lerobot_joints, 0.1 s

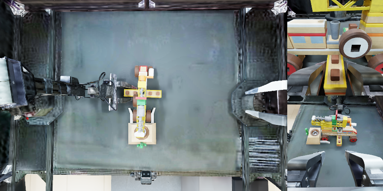R joints 1 -62 40 -2 58 1, 1 -260 321, 2 80 -60, 100 0 3, 38. L joints 12 25 59 13 -71 -1, 38 54 34, -3 -97 -26, -100 3 0, 31. Camera -1 1 700, 4 2 -100, 1 -100 -2
{"right_j1.pos": 0.6, "right_j2.pos": -62.2, "right_j3.pos": 39.7, "right_j4.pos": -2.5, "right_j5.pos": 57.9, "right_j6.pos": 1.2, "right_grip.pos": 63, "left_j1.pos": 12.3, "left_j2.pos": 25.3, "left_j3.pos": 59.5, "left_j4.pos": 13.4, "left_j5.pos": -70.6, "left_j6.pos": -1.0, "left_grip.pos": 51}

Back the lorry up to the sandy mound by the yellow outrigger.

{"right_j1.pos": -0.4, "right_j2.pos": -60.2, "right_j3.pos": 40.5, "right_j4.pos": 0.0, "right_j5.pos": 57.5, "right_j6.pos": 0.0, "right_grip.pos": 63, "left_j1.pos": 8.1, "left_j2.pos": 25.5, "left_j3.pos": 60.4, "left_j4.pos": 7.2, "left_j5.pos": -72.1, "left_j6.pos": -0.2, "left_grip.pos": 0}
